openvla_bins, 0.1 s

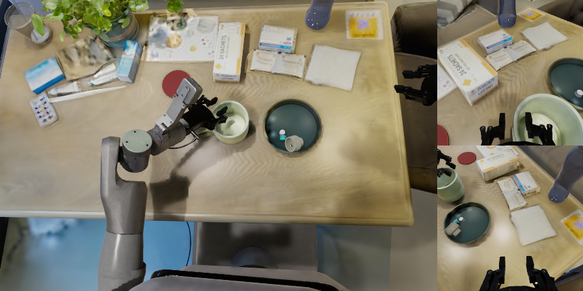R 394 -133 679, -55 -22 80, 56 -82 15, 31. L -4 -100 841, 67 -45 59, 69 67 -27, 30. Camera 865, -10 -24 -96

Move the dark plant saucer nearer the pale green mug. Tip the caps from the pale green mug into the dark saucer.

128 128 128 128 128 128 116 127 128 127 128 128 128 115
